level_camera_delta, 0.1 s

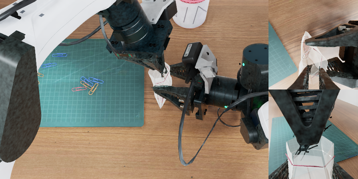R 37 645 390, -92 19 35, 36 2 93, 48. L 21 599 397, 37 93 -7, 86 -37 -35, 14. Camera 715, -3 87 50, 100 3 0

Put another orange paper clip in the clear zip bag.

R500500500500500500495 L490484501497486504499
